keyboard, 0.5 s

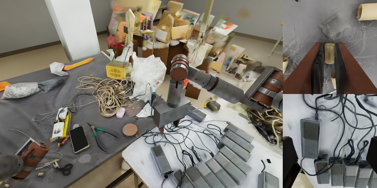R 118 513 371, 0 100 -1, 89 0 45, 72. L -726 675 262, -1 100 0, -50 -1 86, 10. Base. Camera 691, -1 65 76, 100 1 0

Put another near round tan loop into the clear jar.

L> d2 r2 s1 x10
